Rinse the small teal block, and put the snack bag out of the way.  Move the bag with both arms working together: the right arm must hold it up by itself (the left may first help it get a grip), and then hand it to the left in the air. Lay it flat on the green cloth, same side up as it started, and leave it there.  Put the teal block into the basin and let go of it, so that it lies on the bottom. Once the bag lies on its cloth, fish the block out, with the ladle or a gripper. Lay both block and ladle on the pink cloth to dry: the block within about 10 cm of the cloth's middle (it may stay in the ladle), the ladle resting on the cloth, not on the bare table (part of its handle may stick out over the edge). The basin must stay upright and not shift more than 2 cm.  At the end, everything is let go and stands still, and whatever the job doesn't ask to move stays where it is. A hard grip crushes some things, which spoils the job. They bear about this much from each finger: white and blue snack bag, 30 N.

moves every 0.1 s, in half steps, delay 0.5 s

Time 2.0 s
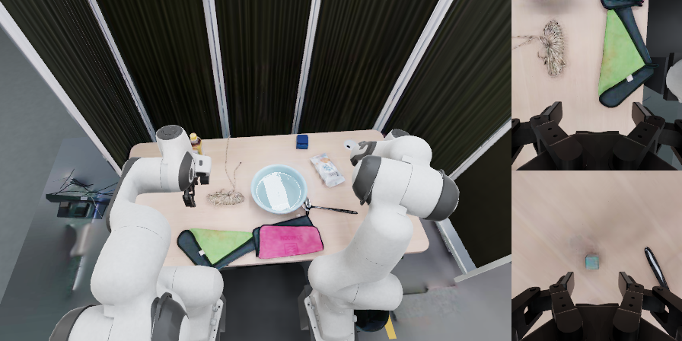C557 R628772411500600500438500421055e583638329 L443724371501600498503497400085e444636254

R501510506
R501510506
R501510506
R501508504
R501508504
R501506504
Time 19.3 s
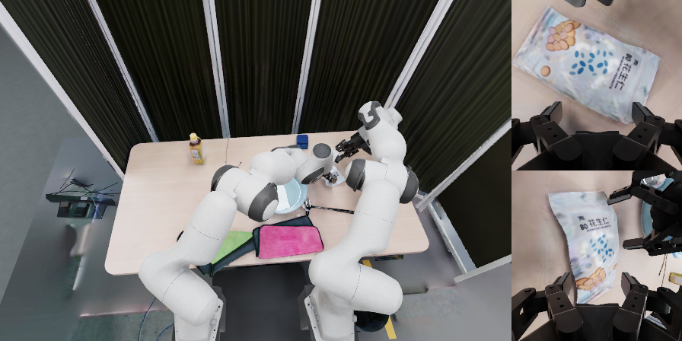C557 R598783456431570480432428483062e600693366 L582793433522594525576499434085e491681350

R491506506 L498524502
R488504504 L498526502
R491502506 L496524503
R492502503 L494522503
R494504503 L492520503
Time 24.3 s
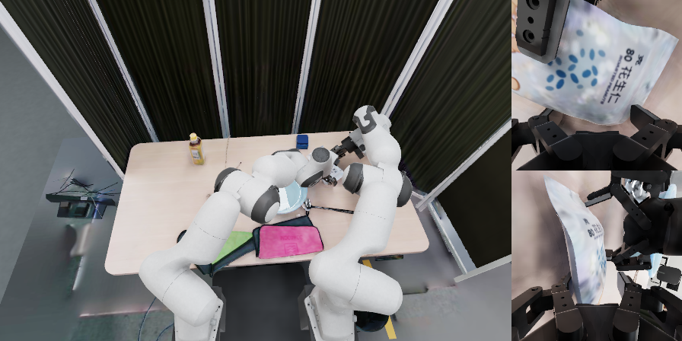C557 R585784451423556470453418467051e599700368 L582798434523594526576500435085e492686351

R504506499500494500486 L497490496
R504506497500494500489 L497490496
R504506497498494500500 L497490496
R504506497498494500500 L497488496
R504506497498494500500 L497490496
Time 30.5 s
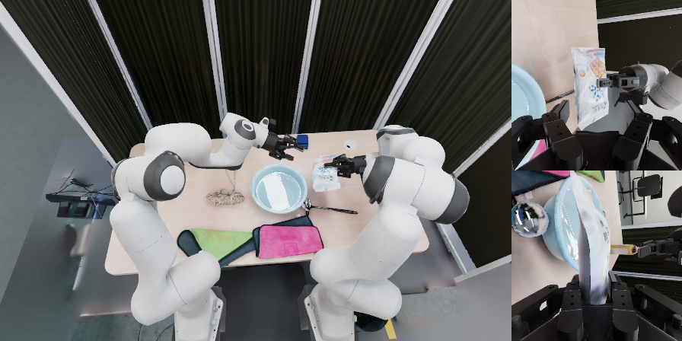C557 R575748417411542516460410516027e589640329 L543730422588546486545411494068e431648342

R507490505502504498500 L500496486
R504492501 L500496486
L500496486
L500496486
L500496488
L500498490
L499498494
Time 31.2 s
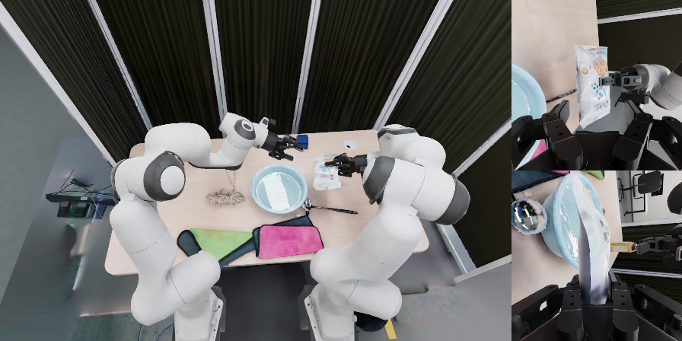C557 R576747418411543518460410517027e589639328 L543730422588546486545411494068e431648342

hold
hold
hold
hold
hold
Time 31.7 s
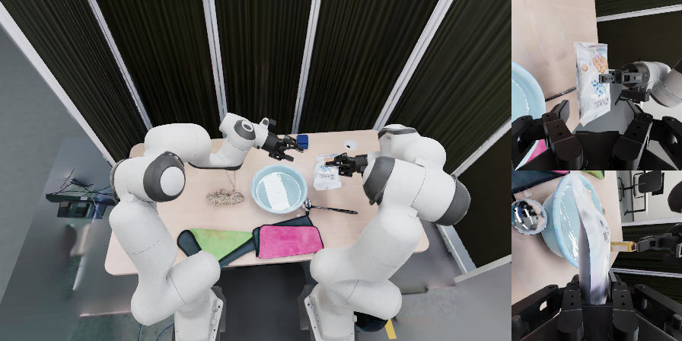C557 R576747418412543518460410517027e589639328 L543730420588545485545411493068e431647341

R494492501506500509500 L510510496497500484500
R490484504511500520500 L515520491495500468500
R486472502518500536500 L526536488491500447500
R486466498522498547500 L534548486489500433500
R492468499525498551500 L553548487486500429500
R498474500525498551500 L569544491487500431500
R501478504522498545500 L585526496490500449500
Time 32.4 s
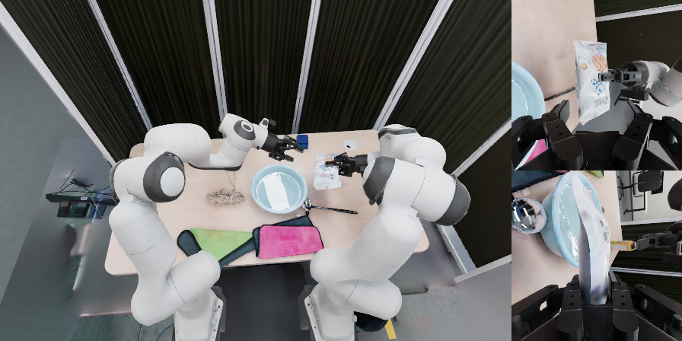C557 R575746418411541520462409516027e590639328 L544730419590542486542409493068e430650343

R501480508519498539500 L592512505492498467500
R504486512515496528500 L597502512495498481500
R506490511511496518500 L595500513498498490500
R508492511510496511500 L576506516
R508490511508496509500 L556512517
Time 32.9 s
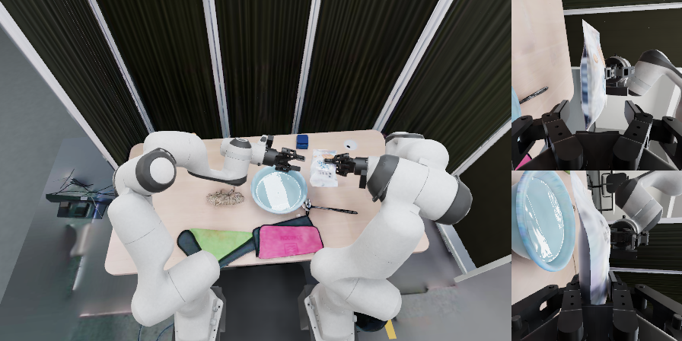C557 R571740417404514524487401505027e593642331 L550738413598508483508400498068e423663353

R508490509508496509500 L534516521
R509492507508496509500 L520518523498494500500
R509492507506496509500 L514520522498494500500
R509494507505496507500 L513520520498494500500
R509494507505496507500 L513520518498496500460
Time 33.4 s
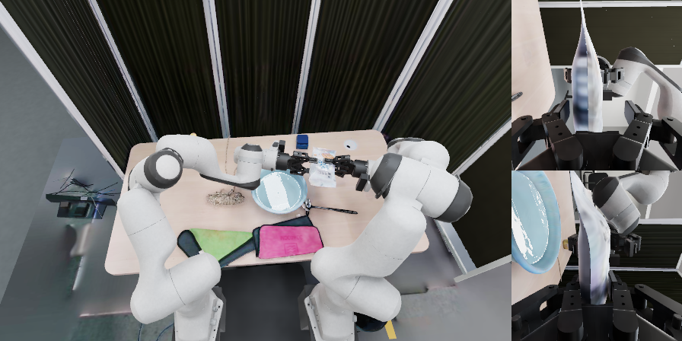C557 R571739418403505525495400502027e596645333 L564736411598500481500400499068e425672360

R509494507505496507500 L513520516498496500460
R509494507505496507500 L513520516498496500463
R509494507505496507500 L513520516498496500472
R509496505505496507500 L513520516498496500481
R507504503505496505500 L515518516498496500490
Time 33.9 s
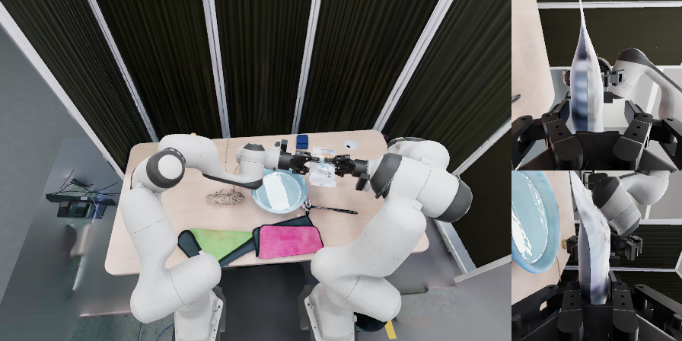C557 R571739418403505525495400501027e596645333 L565736411598500482500400499066e426672360

R504508501 L514514514
R502506498 L512510510
R499502496 L510508509
R499500496 L510506509
R497500494 L507504507
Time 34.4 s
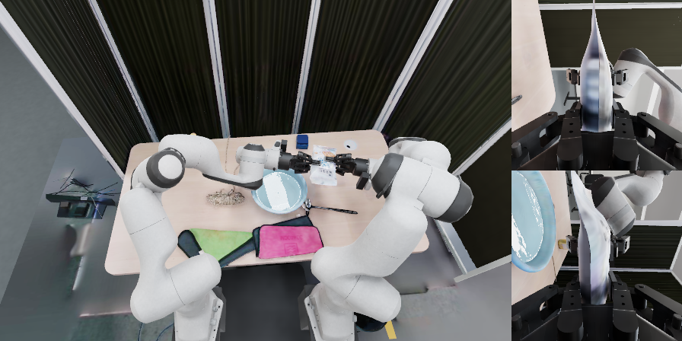C557 R571737419403502524498400500027e597645334 L565737412598500483500400499029e426673360

R497500494 L507504507
R497500494 L507506507
R499500494 L507506507
R499500494 L507506507
R499500494 L507506507
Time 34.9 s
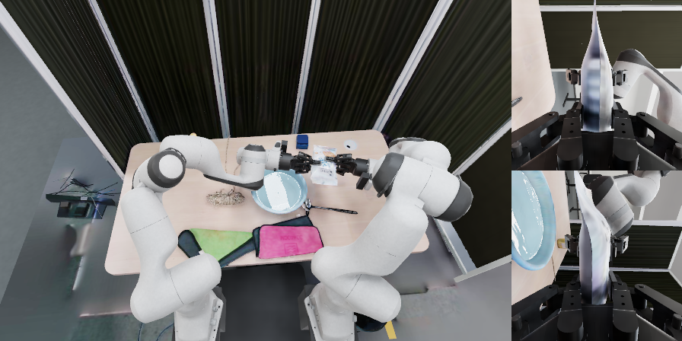C557 R572738419403501524499400499027e599647335 L565738413599500483499400500028e426675361

R499500494 L509506507
R497500492 L507506505
R497500492 L507506505
R495500493 L505506505
R495500493 L505506505
R495500493 L503504506
R495500493 L503504504
R494500491 L503504504
R492500491 L503504504
R493500493498498500528 L503504504
R493500493498498500528 L503504504
R495500495498500498525 L503504504
R500504498498502498516
R504506499497502496507
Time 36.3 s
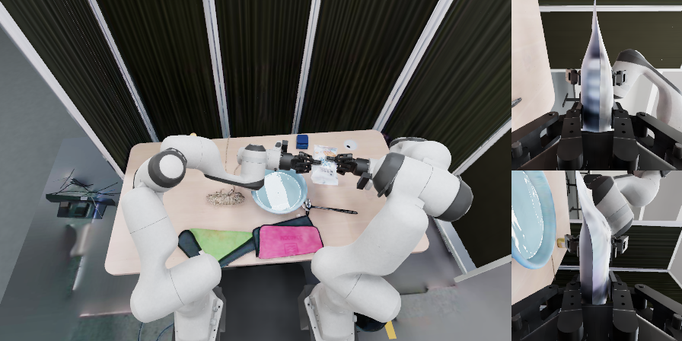C557 R573738420403501524499400498027e599647335 L566738413599499483499400500028e426675362

R504506499 L497498496
R504506499 L497498496
R504506501 L497498496
R504504501 L497498496
R504504501 L497498496
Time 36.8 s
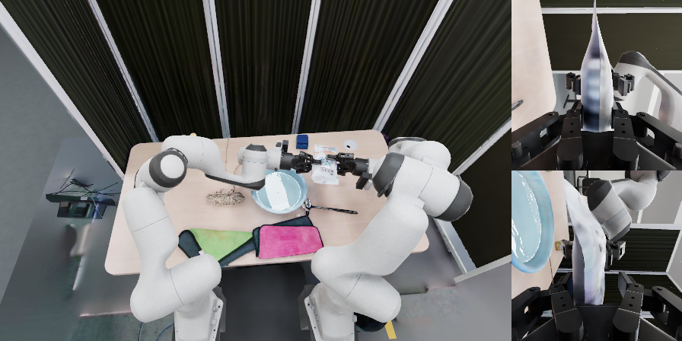C557 R571737419402500522500400498055e599647335 L567738414599500484500400500028e427676362

R504504501 L497498496
R504504501 L497498496
R530504495501500494500 L497498496
R557504489504496489500 L497498496
R588504481508492485500 L466498502
R608500480511490482500 L436498506
R600510477516482475485 L392498499500506502500
R581520476521474468485 L360498489501510504500
R545532476524466464488 L346500452504520510500
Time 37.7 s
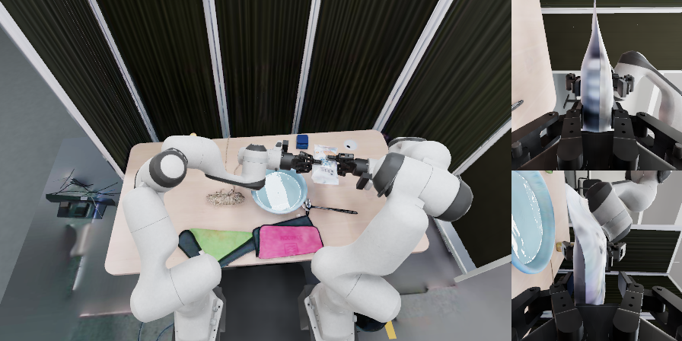C557 R572738418402501521499400498055e599647335 L567739414599500484500400500028e426676362

R517536481526462461500 L347504422507530515500
R497540484528462459500 L357506398510536521500
R486544488529462457500 L366506388510538523500
R482542489529464453500 L370506386510538525500
R482538487531464452500 L370508388512538524500
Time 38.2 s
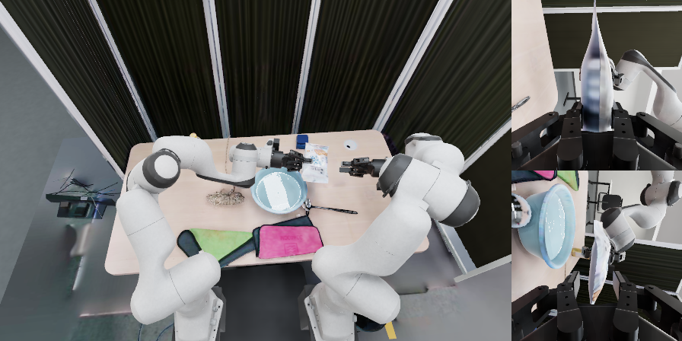C557 R589739411402515512484402488041e602647333 L554739416598499481499400498028e421674359

R483532483530466450500 L366508390512538522500
R482530477533466452500 L365510393512536522500
R479530471533466452500 L365510393511536520500
R479530469533466452500 L365510393513536520500
R478530467533466452500 L367510394515536518500
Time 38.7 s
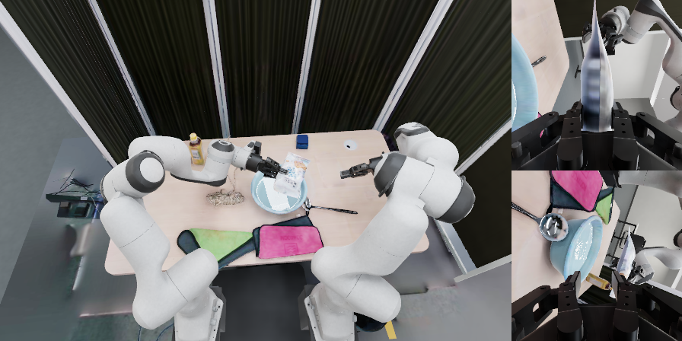C557 R589746406408537491468412466040e599646334 L528740401591509460505401490028e413663349

R478530467533466452500 L367512394515536518500
R478530465533466454500 L369520396515536516500
R480530465533466454500 L370528398515536516500
R482532462533466454500 L372542401512534514500
R482532462535466454500 L377550405512532512500
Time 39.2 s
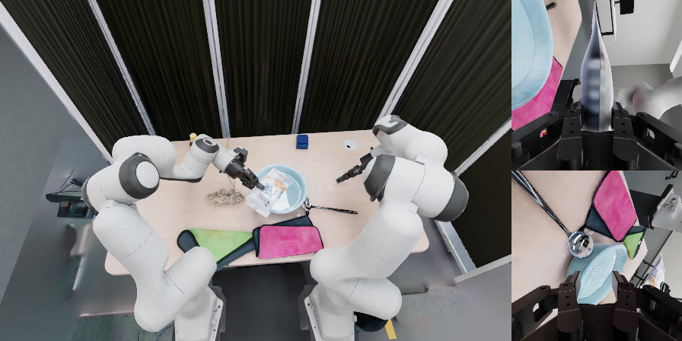C557 R586753403428566479457433439040e589640330 L501742382574524438514403480028e413652339

R482534462535466454500 L382564410512530510500
R482536462535466454500 L387574415510530511500
R484540462533466456500 L392582421510528509500
R486542464533466456500 L397592426510528509500
R489550469532468460500 L419602440509522505500
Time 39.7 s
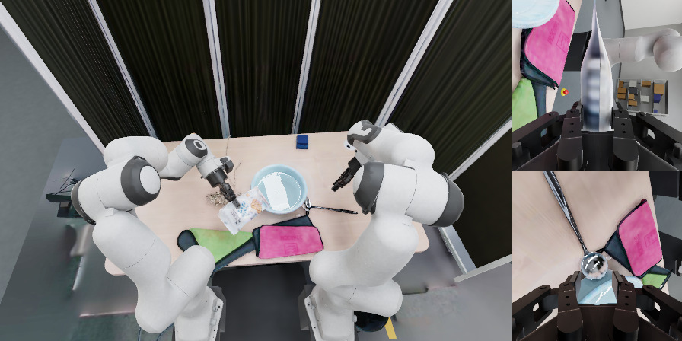C557 R583760399454586479460458419040e580634322 L477749367554537425518407467028e415645331

R494558475530472463500 L441608451509516503500
R497558480525478469500 L474602468504510499500
R498556486522484474500 L496594478501504496500
R497538494515492483500 L508574487
R496524499511500492500 L511558492
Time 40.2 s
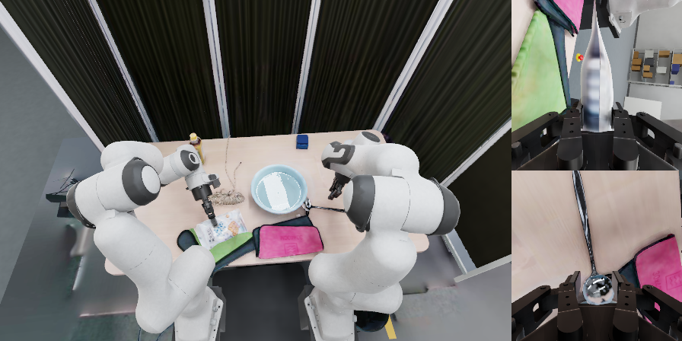C557 R580769395484598488474484405040e573631315 L454764354535545418519411459028e415645331

R494510503508504497500 L508538497
R495502507508506499500 L504526501
R495500505508506499500 L503516504
R495500505506506499500 L503512504
R494502503506506499500 L504510501
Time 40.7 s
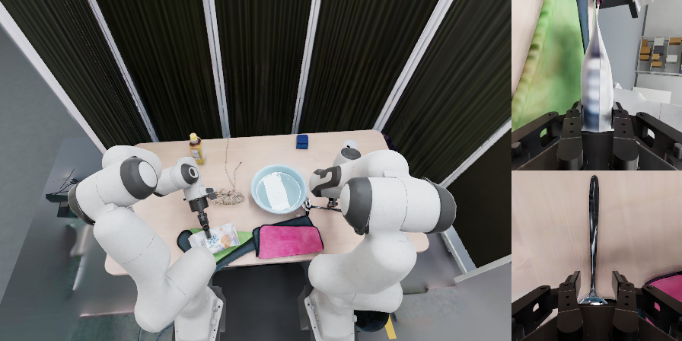C557 R581778392499600497487497401040e572631315 L450778350531547417518412456028e411650335

R494502503506506499500 L504508499
R496502503506506499500 L504508499
R496502503506506499500 L504506499
R496502503506506499500 L504506499
R494502503506506499500 L504506499
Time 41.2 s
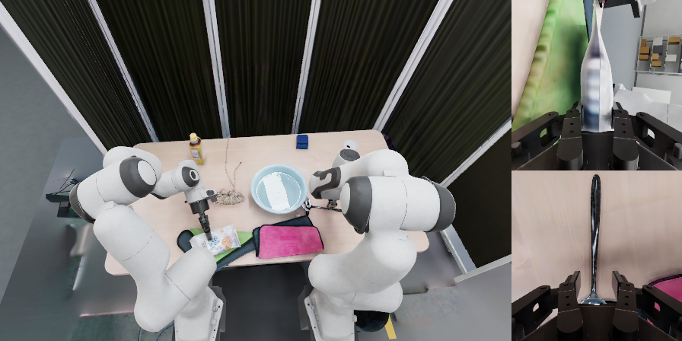C557 R581778392500600498487498401040e572631315 L451781350531547417517412456028e409653337

R496502503506506499500 L504506499
R496502499504506499500 L504506499
R496502499504506499500 L504504499
R496502499504506499500
R496502501504504499500
R496500501
R496500501
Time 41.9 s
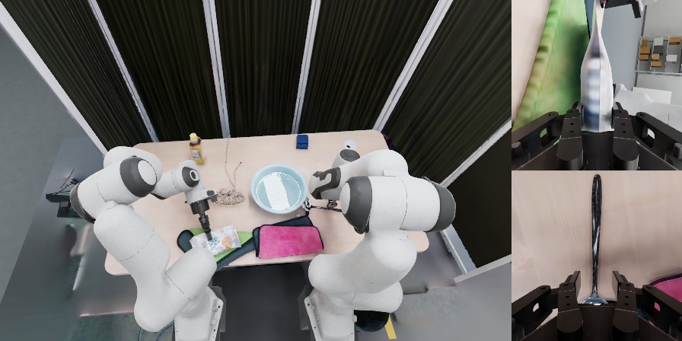C557 R581778392500600499487499401040e572631315 L451782350531547417517412456028e409653338

R496500501
hold
hold
hold
hold
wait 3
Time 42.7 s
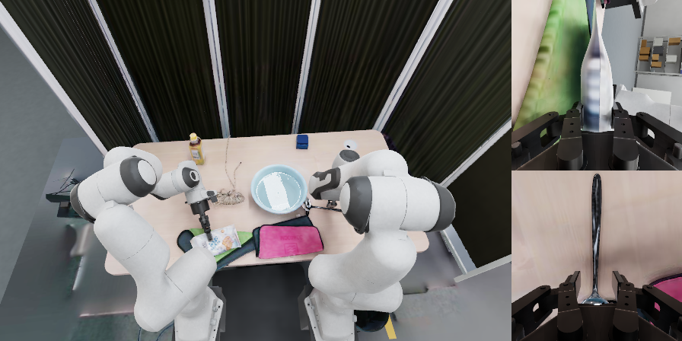C557 R580778393500600499486499401040e572631315 L451782350532547417517412456028e409654338

hold
hold
hold
R498504500500500500489 L500500498500500500512
R496510501500500500489 L498500498500500500512
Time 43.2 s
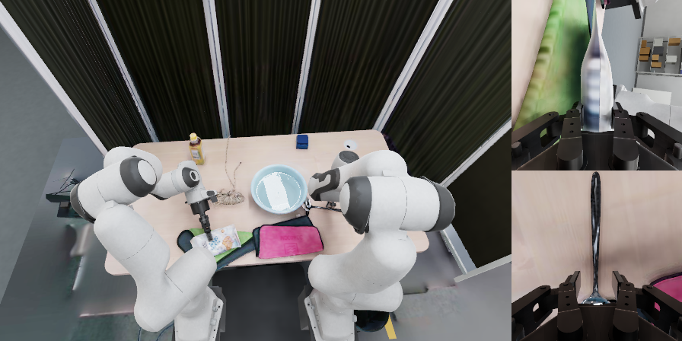C557 R580779393500600500485500401040e572631315 L451782350532547418517412456028e409654338

R496514501500500500492 L498500498500500500509
R494518501
R494524503
R494526503
R493528505
R493530505
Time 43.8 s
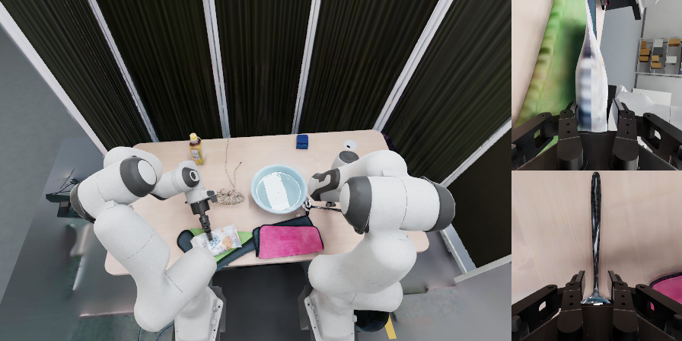C557 R580779393500600501484501401029e572631316 L451782350532547418517412456040e409654338

R493530507
R495530507 L498498502507502503500
R495530509 L497496507515502506500
R495528509 L495496509519502507500
R495528509 L493490509522502509500
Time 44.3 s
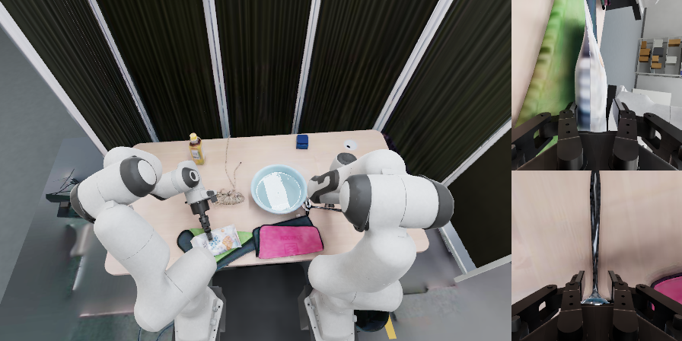C557 R579781392501600501484501401029e572632317 L451782350532547418517412456040e409654338

R496530511 L489484508524502510500
R496528513 L489484506522502509500
R496530513 L487484506519502507500
R496530513 L487486504515502506500
R498530514 L487488504513502504500
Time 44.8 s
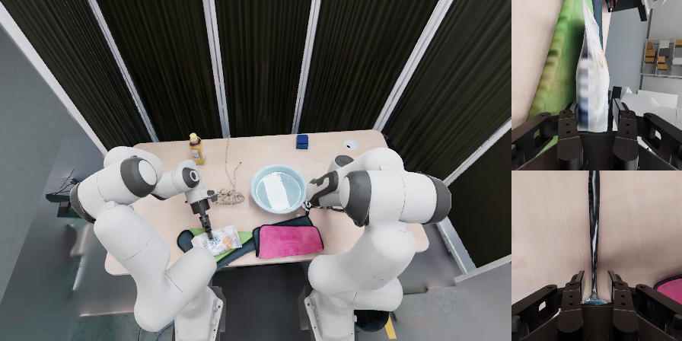C557 R578785392501600501485501401029e573633321 L451783353532552421519415451040e410652337

R498530514 L489490506511502502500
R501530516 L489492508510502500500
R501530516 L491492508508500501500
R501532516 L489492508508500501500
R501532516 L489492510508500501500
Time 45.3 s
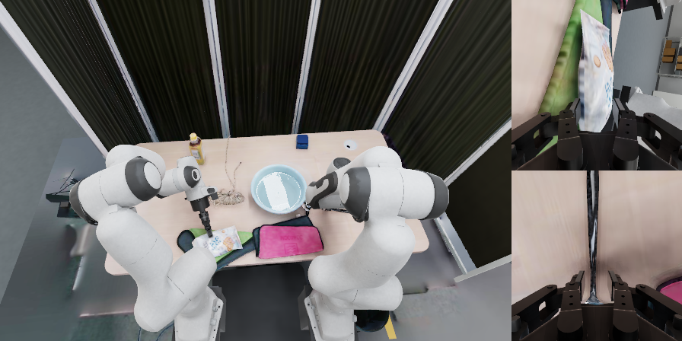C557 R577787392501600501485501401029e573634323 L450782355528561426523421444040e415647333

R501532516 L490492512508502501500
R501528516 L490492514510502500500
R501524516 L488492516510502500500
R501522516 L488490516508502501500
R501520516 L490490512506502501500
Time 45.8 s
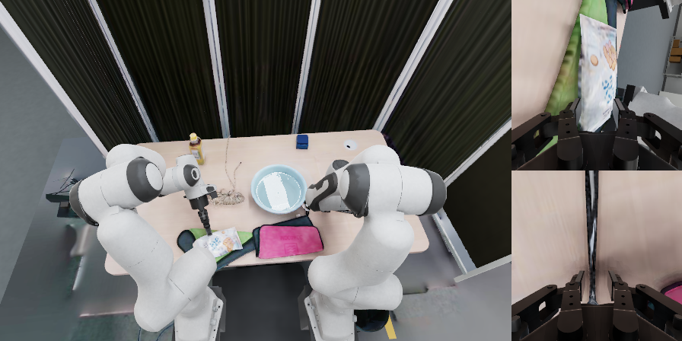C557 R577791392501600501485501401029e574636327 L449782358527564429525423440040e416645332

R501522516 L491492508
R501522516 L493492505
R501524516 L495494505
R500524514 L494494503
R502524514 L494494503
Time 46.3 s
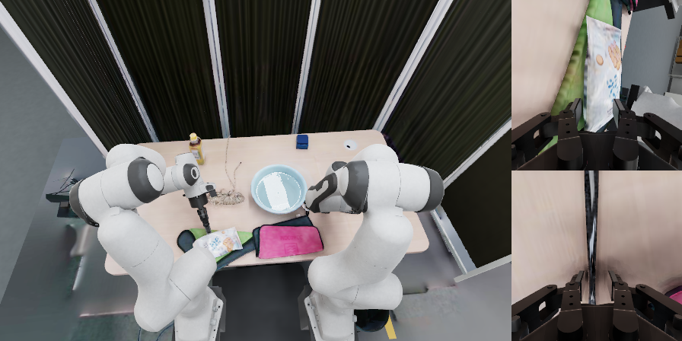C557 R577793392500600501485501401029e575637330 L448782360527567431525426438040e417645331

R502524514 L494494503
R503524516 L494494503
R501524516 L494494503
R500500500 L500500500500500500500
L500500500
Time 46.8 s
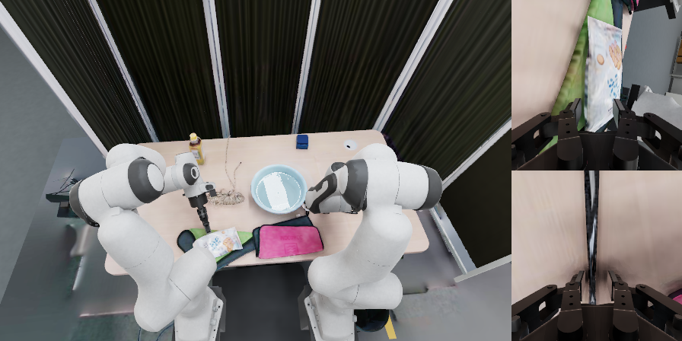C557 R577795392500600501485501401029e575638331 L448782360527567431526426438040e417644331

hold
hold
hold
R500498500
R500498500500500500471
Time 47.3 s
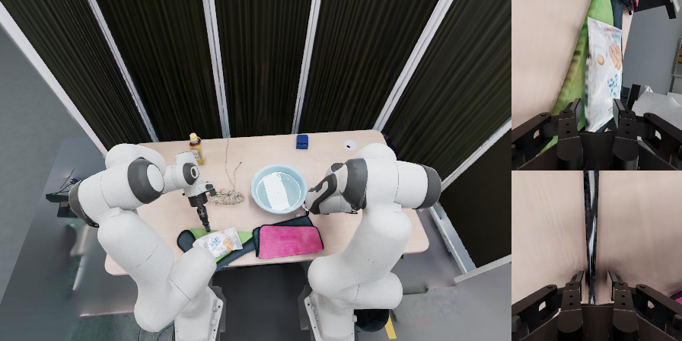C557 R577795392501600501485501401029e575638332 L448781361527568431525426437040e417644331

R500498500500500500471
R502498502500500500474
R502500502500500500484
R502500500500500500490
R502500500500500500490
R502500500500500500490
hold
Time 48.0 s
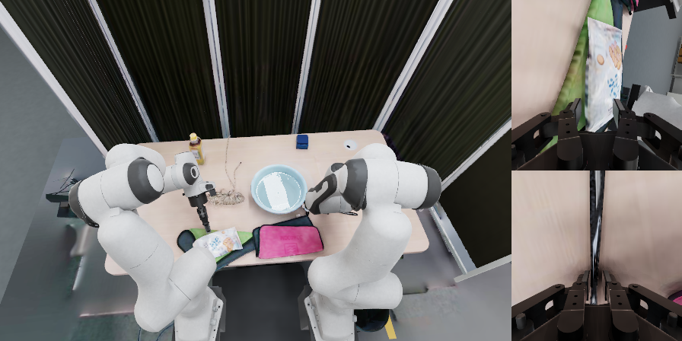C557 R577795392501600501485501401010e575638331 L448781361527568431525426437040e417644331

hold
hold
hold
R516480487 L489484520507502503500
R530460475 L481470542513502504500
R544438462 L493452554523508506510
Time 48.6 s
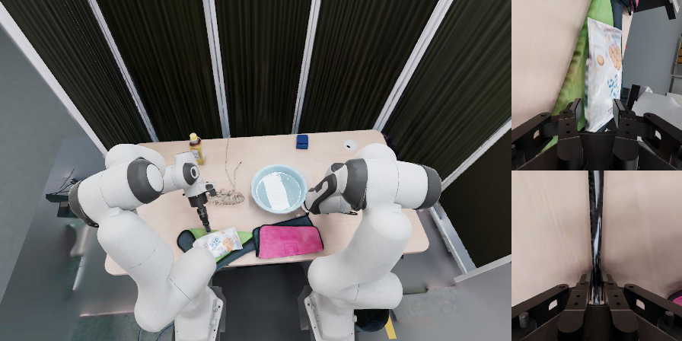C557 R577795392501600501485501401010e575638331 L448782360527567431525426438040e417644331

R551422453 L508438560532512507510
R543414444498496500490 L531432552535518506508
R532412436498494500490 L550430544537520506500
R498426427500490500490 L558434535539522506500
R469442420500490500490 L559438527539522506500
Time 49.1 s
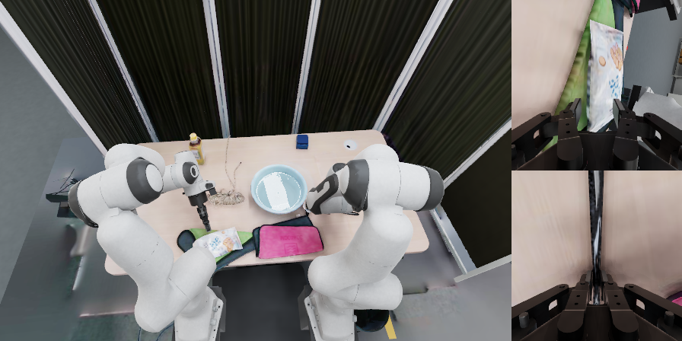C557 R579794391500600501484501401010e575637329 L448781363527569433526428436041e418644330

R440462421500488500490 L560446522540522508500
R423478424498488500490 L558450523540522508500
R413486429498488502490 L561456526538520508500
R412490433500490502490 L564462530536520508500
R411490438500490502490 L568470533534518507500
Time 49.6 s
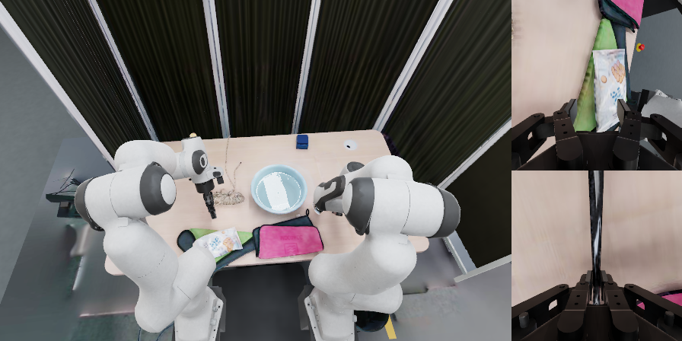C557 R586781382501600501485501401010e572631312 L455770374519581445521441422050e429637322

R419488451498492502490 L573478535531518505500
R435488460500494500490 L550486522523512502500
R431488465502492502490e369528416 L555492525520510501500
R427490465502490500490e363536405 L560496533520508501500
R418490467502486500490e387536405 L574500541520508501500
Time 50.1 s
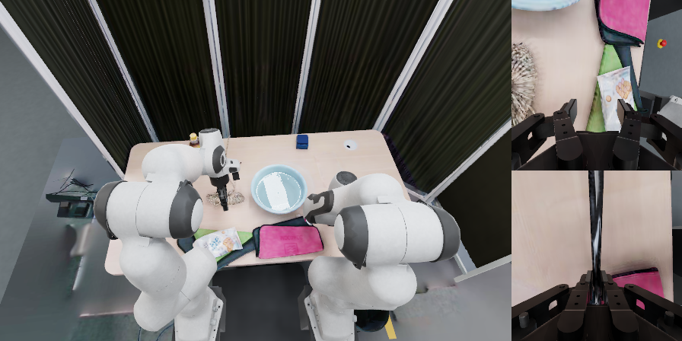C557 R573779369501600500492500400010e564628297 L469761380510591460514459410050e445631311

R408490469502484498490e416534408 L586502543520508501500
R403488477502482498490 L593504546518508499500
R403488488502484500490 L595508549516508497500
R393488493501486504490 L595510549516508497500
R384490495499488506490 L598512551513508496500
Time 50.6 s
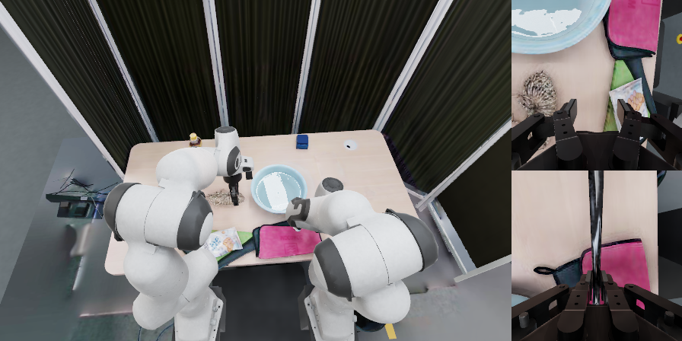C557 R559778363500600500495500400010e552630287 L479759385505596472507471404050e450631308

R384490497497488507490 L599512549513508496500
R388492496497490507490 L597514549512508496500
R416494496497492507490 L595514549512508496500
R440498494497496507490 L593514549512508496500
R462500492495498507490e496502499 L571512539510506496500
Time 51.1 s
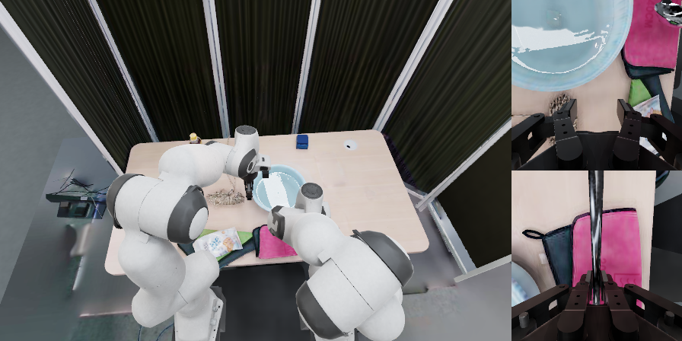C557 R543777359503600501506501400010e543634276 L495760393500599484502484401050e447633316

R470500493495500507490e494502499 L565512536508506497500
R473500494495500507490 L556510533508506499500
R475498498495500507490 L554508532510506498500
R476496500497500507490 L549506528508506499500
R476496500497498507490 L545506525508506499500
